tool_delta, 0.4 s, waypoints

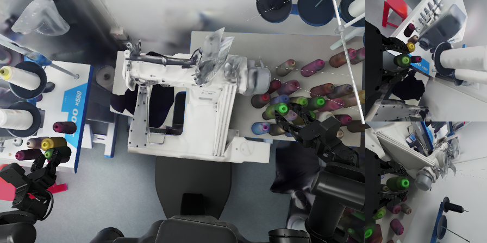R 334 818 97, -43 58 69, 85 0 53, 51. L -568 850 -73, -27 74 61, 92 1 39, 49. Camera 1202, -5 100 7, 100 5 0

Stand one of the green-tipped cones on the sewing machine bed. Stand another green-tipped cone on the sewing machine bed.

R507351490543499469480 L471615490478501523481
